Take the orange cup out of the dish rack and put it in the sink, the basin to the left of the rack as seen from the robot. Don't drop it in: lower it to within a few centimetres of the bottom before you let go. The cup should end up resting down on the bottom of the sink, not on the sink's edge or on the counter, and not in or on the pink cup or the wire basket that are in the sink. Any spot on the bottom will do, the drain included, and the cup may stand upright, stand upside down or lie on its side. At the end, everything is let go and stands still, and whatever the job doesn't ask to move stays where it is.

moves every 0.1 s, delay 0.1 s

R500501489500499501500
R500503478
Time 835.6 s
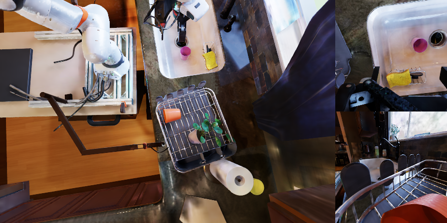C582 R511670360501600500498500600088e391587354

R501505458500497503500
R501507441499495504500
R502509425498494506500
R502510416498493507500
R504509411498492508500
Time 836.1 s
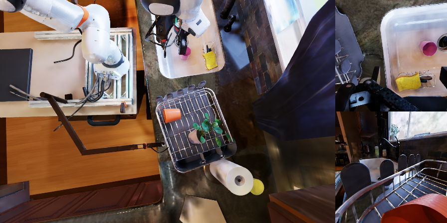C582 R511672344498600501495499600088e394586353

R505509410498492508500
R505511410498492509500
R505513410498491509500
R505516410498491509500
R506519410498491509500
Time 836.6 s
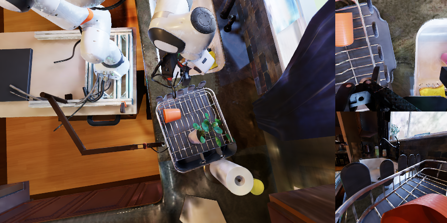C582 R511678312490600499487499599088e406584350

R507526412498492509500
R508533414497492508500
R509538428497493507500
R508541441497494505500
R507536460498496504500
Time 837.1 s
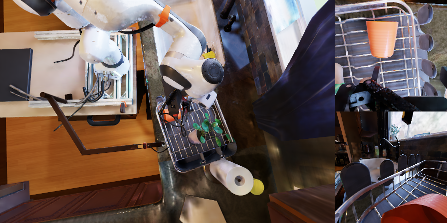C582 R511689284482598498480498598088e425583345

R506530474498497502500
R506516484
R505505490
R504498492
R504495493
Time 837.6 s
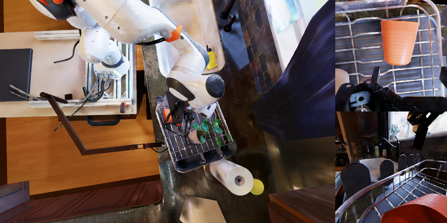C582 R512699278478597496478499597088e436585343

R503496493
R502496494
R502497495
R501499497
hold
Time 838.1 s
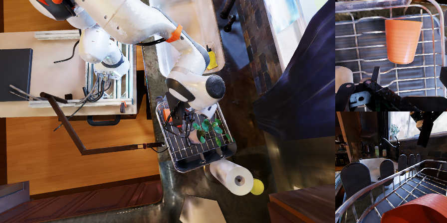C582 R513698276479598495477500597088e436585342

hold
hold
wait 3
R498510500501501500492
R496520498501501500492
R493535496500501500495
